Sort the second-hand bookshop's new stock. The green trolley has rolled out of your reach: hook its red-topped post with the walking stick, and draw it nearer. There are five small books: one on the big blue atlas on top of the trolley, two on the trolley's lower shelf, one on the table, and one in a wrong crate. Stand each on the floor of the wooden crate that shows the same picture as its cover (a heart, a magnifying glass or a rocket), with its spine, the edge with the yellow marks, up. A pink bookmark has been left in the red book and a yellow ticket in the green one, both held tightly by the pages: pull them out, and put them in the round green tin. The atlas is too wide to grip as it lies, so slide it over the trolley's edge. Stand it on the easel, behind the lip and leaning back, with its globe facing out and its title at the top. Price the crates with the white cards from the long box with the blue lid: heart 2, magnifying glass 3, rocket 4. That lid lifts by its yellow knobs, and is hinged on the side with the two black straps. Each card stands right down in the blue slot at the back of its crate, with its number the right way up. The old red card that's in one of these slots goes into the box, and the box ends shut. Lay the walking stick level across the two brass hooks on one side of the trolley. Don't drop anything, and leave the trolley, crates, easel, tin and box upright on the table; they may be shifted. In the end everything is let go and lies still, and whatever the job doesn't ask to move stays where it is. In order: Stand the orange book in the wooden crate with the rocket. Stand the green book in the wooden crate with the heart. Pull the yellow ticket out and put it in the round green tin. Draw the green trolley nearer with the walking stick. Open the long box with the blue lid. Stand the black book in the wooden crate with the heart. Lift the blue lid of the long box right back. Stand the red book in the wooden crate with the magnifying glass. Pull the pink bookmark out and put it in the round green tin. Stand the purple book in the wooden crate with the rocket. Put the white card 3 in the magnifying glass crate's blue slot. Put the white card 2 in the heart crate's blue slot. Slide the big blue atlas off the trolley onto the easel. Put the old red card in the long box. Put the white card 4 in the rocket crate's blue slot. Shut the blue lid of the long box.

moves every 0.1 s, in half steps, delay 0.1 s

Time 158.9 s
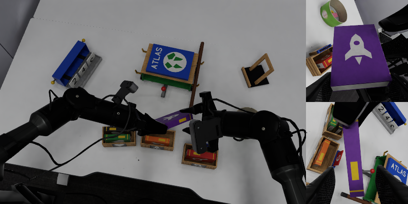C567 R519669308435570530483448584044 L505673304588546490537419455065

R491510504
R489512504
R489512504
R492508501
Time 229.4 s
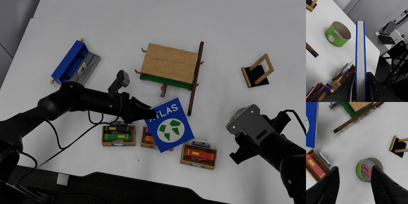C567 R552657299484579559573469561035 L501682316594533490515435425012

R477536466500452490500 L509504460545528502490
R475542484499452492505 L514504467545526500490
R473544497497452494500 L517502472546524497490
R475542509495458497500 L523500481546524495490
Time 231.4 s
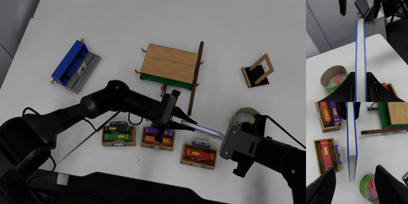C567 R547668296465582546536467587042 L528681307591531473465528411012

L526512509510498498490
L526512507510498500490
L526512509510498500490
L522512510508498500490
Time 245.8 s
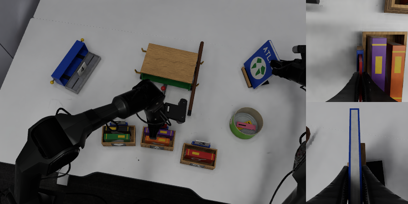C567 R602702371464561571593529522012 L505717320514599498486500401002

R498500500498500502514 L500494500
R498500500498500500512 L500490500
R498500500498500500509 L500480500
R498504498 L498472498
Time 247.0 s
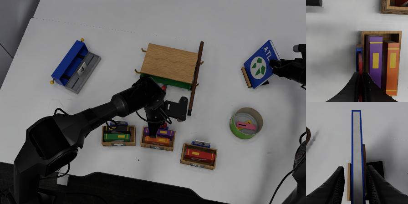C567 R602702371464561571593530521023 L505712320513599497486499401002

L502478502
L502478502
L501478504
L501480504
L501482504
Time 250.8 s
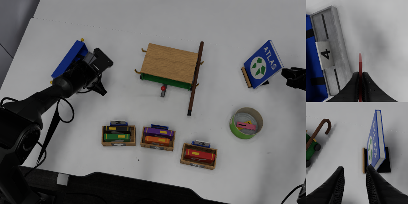C567 R600683352464563569593527525023 L445717360487592538572535440002

L453508509507484497499
L455510509509484496499
L463508507507488497499
L470508504506490497498
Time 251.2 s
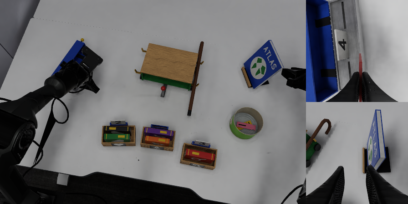C567 R600683352464563569593527525023 L436718362484590541579537450002

L476508501506492497499
L478508500504494497499
L480508500504494497499
L480508500504494497499
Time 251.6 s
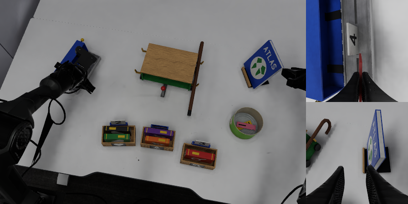C567 R600683352464563569593527525023 L432718363483589542581537455002

L480508500504494497498
L480508500504496499499
L488508500
L494508499
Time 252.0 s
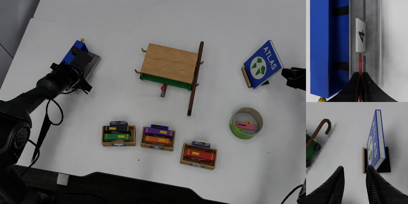C567 R600683352464563569593527525023 L429718363482588543583538459002

L498506498
L500508498
L498508498
L497508496
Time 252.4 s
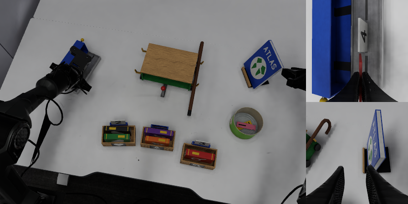C567 R600683352464563569593527525023 L428718364481588544583538459002

L500506498
hold
hold
hold
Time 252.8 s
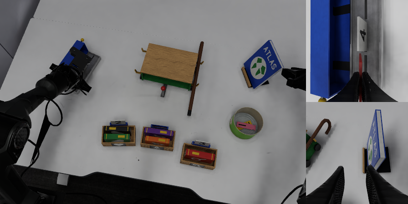C567 R600683352464563569593527525023 L428719363482588544583538459002

L500504500
L500506500
L500512500
L500518498
L500518498
L500518498
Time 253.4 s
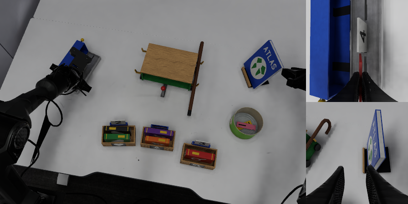C567 R600682352464563569593527525023 L428719364482587545583538459002

L500516498
L500514498
L500512498
L500512498
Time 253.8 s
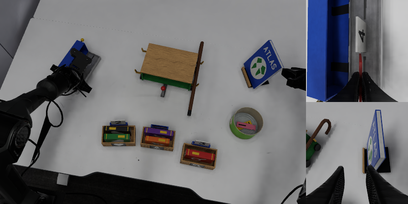C567 R600682352464563569593527525023 L428720364482587545583538459002

L500510498
L500510498
L500508498
L500504498
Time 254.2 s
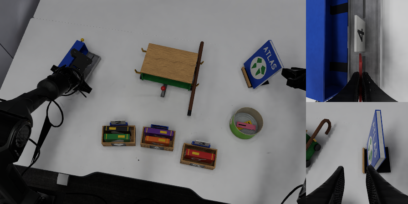C567 R600682352464563569593527525023 L428721363482588545583538459002

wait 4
L502502498
hold
L502500498498498500499
hold
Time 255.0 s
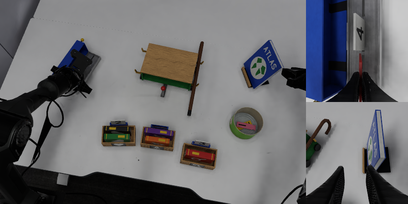C567 R600682352464563569593527525023 L428722363482588544583538459002

hold
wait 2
L502502500
L506506501
L508506500
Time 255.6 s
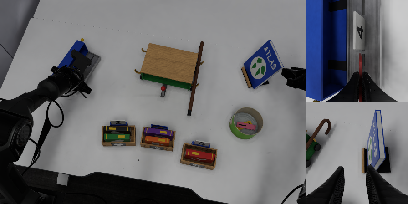C567 R600682352464563569593527525023 L428722363481588543583538459002

L510506498
L519510492497504496499
L526514485493508495499
L524512487487512484499
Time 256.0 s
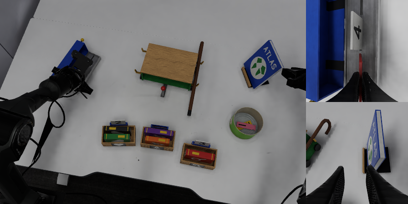C567 R600682352464563569593527525023 L429723362482588543584537460002

L526508487485512472499
L517504491483510466499
L511502492483506465499
L504504491482504469499
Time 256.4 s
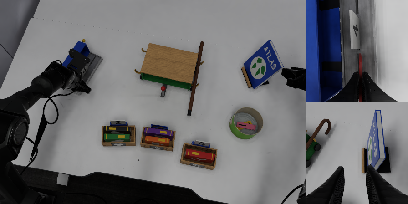C567 R600682352464563569593527525023 L430723362495593537586523454002

L502506487481502473499
L492510481477498478499
L483512477476496482499
L477514476468494494499
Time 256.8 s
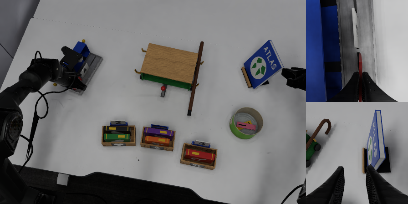C567 R600682352464563569593527525023 L429723361509595529588506454002

L473518477463492507499
L480514490467494510499
L486512499475496509499
L493508507483500507499
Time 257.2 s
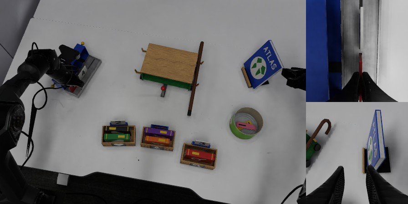C567 R600682352464563569593527525023 L427724361508599514590499457002

L495504507491502504499
L496502509498502502499
L496502513502500502499
L499502518507502503499
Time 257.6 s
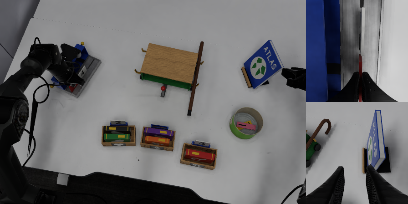C567 R600682352464563569593527525023 L426725361507599508590497457002

L500502522509502502499
L498502523510502500499
L496502521508500500499
L497502519508500500499
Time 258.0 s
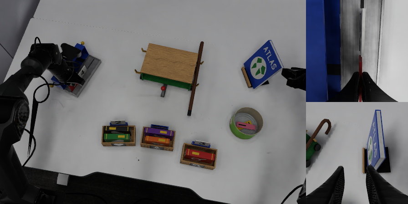C567 R600682352464563569593527525023 L426725362507599509590497457002

L499500516508500500499
L499502516506502501499
L499502516506502501499
L498500513
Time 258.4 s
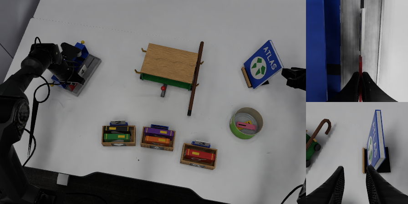C567 R600682352464563569593527525023 L426725363507599510590498457002

L500500508
L499500504
hold
hold
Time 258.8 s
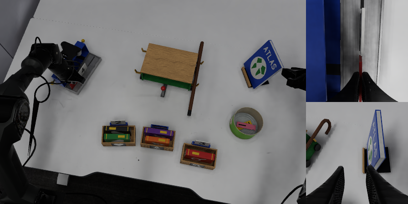C567 R600682352464563569593527525023 L426726364507599512590499457002

hold
L500500500500500502514
L500500500500500500507
hold
L499498496
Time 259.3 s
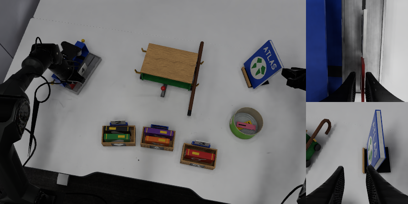C567 R600682352464563569593527525023 L426726365506599513590500456009

L501496496
L501496496
L501498494
L501492494498500500511
L499488496498500500511
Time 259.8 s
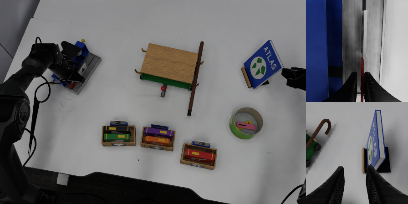C567 R600682352464563569593527525023 L426726365506599513590500456010

L499466492498498498507
L496442491
L499442492
L501454496504500499500
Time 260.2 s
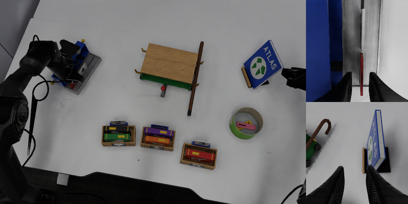C567 R600682352464563569593527525023 L426721364507599512590499456020

L513472514509502494500
L523482526515502491500
L529486533517502491500
L524490538515502493500
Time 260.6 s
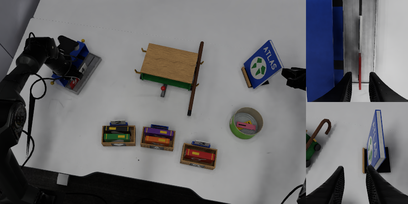C567 R600682352464563569593527525023 L427718365508599514590499456020

L517494535513500495500
L516500532509500496500
L515506526507500497500
L515506524506500497500
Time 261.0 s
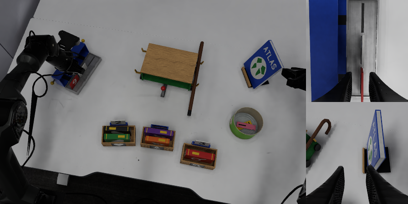C567 R600682352464563569593527525023 L429716370511597521590500456020

L514504522506500497500
L512504522506502497500
L512504520506500497500
L511504514
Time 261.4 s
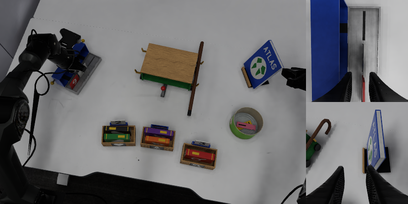C567 R600682352464563569593527525023 L429717373511597523590500456020

L510502508
L509502506
L509500504
L509502504
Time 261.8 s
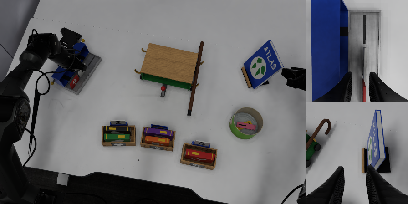C567 R600682352464563569593527525023 L430717374512596524590500456020

L505500503
L502500502
hold
hold
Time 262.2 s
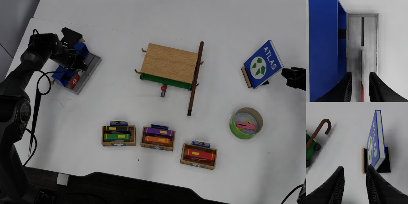C567 R600682352464563569593527525023 L431718375512596524590500456020

L500502500
L502506502
L504514501
L507520503500502500500
L505530505
L505540505
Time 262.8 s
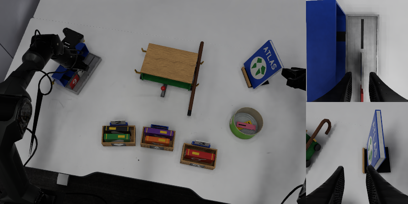C567 R600682352464563569593527525023 L432719376512596525590500456020

L503538506
L505534503
L502522500
L502512498
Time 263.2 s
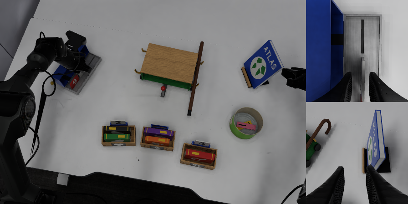C567 R600682352464563569593527525023 L432725377512596525590500456020

L499506496
L499504496
L499504494
L499504494
L499504494500500500480
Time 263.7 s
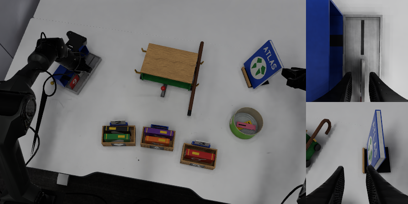C567 R600682352464563569593527525023 L432725377513596525590500456020

L499504496500500500480
L499504496498500500494
L497502496
L497502496
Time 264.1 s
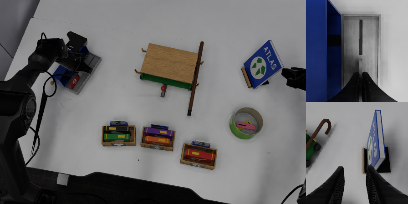C567 R600682352464563569593527525023 L433725377513596525589500455002

L497502496
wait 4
L498496498
L499490496
L499476496
L500464498
L498454500
L498446502
L501456504
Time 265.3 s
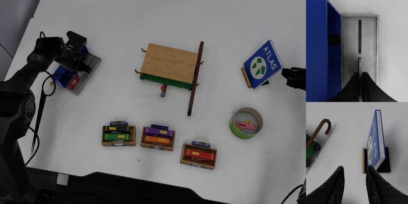C567 R600682352464563569593527525023 L433724376513596523589499455002

L501466506
L500476510
L500476512506498499499
L501476514506498499499
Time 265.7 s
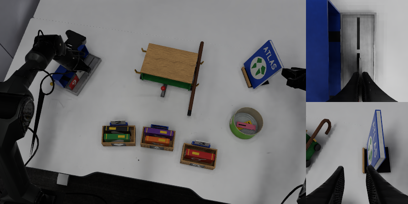C567 R600682352464563569593527525023 L433721374513597521589498454002

L501476514506500499499
L500480510
L499488506
L500496502
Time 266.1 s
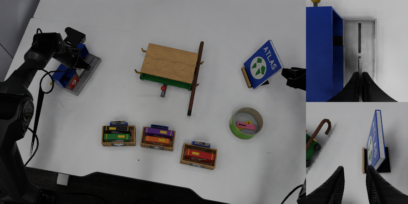C567 R600682352464563569593527525023 L433719376513596524589499455002

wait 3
L525498493500508502499
L550496484499518504499
L573496476499526504499
L584496468499532506499
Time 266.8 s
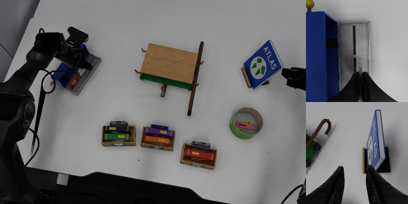C567 R600682352464563569593527525023 L437718375513596523587500451002

L585496466500532508499
L580496462500534508499
L579500457500534508499
L575500455500534508499
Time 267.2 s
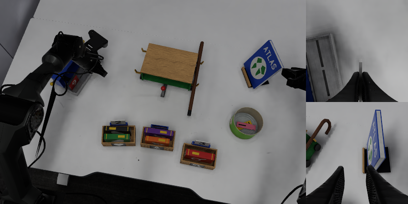C567 R600682352464563569593527525023 L451716371514597522577503436002

L574502451498532509499
L573504445498532511499
L567504447498532511499
L567502445500534510499
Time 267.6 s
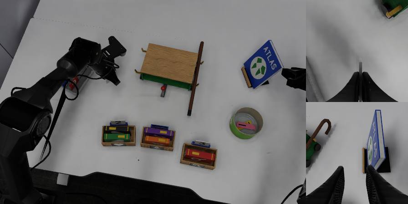C567 R600682352464563569593527525023 L464715364515597520564506424002

L564502441500534508499
L562502441500532508499
L560504438500532510499
L559504436500534510499
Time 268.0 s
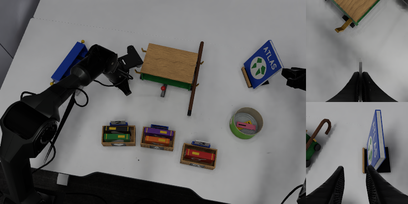C567 R600682352464563569593527525023 L476713356515597518550508414002

L555504437500532510499
L555502435500534510499
L552502431500534510499
L549502434500532510499
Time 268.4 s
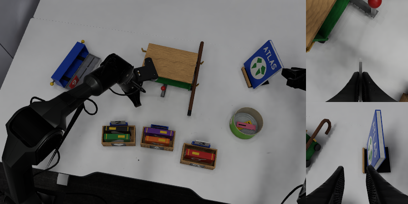C567 R600682352464563569593527525023 L486712346515597517533511406002

L546502430502532510499
L545502428502534510499
L542502431502532510499
L538502432502530510499
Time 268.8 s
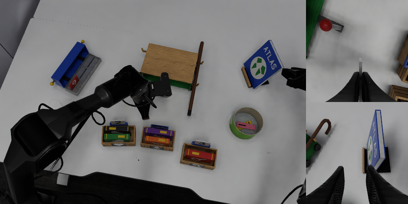C567 R600682352464563569593527525023 L495711336514598516515514402002

L531502435501528508499
L524502443501526508499
L517504452501522508499
L511506463501516508499
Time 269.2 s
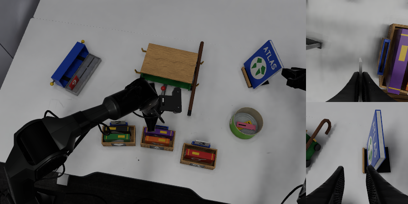C567 R600682352464563569593527525023 L502709327514598515500515401002

L507508470501514506499
L505508473501512506499
L503506475501510506499
L502506477501510506499
